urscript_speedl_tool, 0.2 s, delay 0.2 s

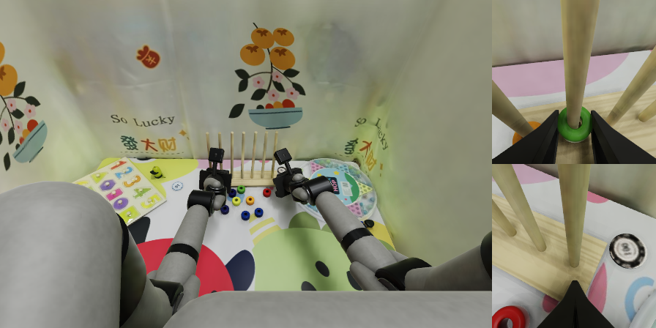R 112 644 552, -35 66 66, 88 0 47, 0. L -81 629 571, 14 49 86, 99 0 -17, 27. Base. Camera 667, 0 71 70, 100 -1 0

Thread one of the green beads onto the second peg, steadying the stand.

speedl(in_tool([0.000, 0.000, 0.000, 0.00, 0.00, 0.00]), a=5) # right
rq_move(255) # right
speedl(in_tool([-0.002, 0.001, 0.002, 0.00, 0.00, 0.00]), a=5) # left
rq_move(186) # left
set_base([0.000, 0.000, 0.00])
